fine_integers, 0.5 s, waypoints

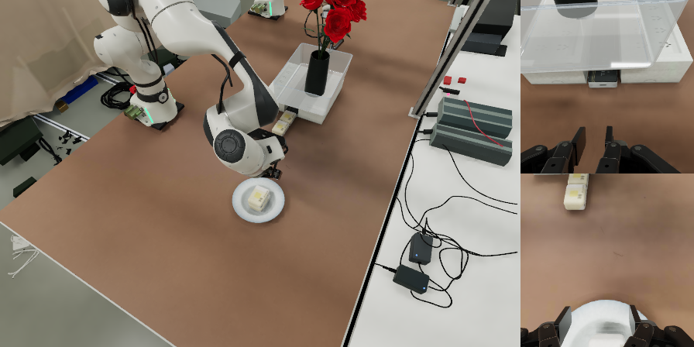R 589 -663 121, -2 51 -86, 100 4 0, 68. L 491 142 73, 1 -65 -76, -100 -2 1, 28. Camera 855 -1141 872, -30 50 -81, 87 49 -2
58876,-66325,12104,-18768,-19505,-5158,6778,49083,14199,7311,18359,-17931,6631,2751

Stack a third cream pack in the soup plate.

51775,-46994,9785,-18976,-19404,-5123,7881,49079,14185,7305,18353,-17916,6629,2832
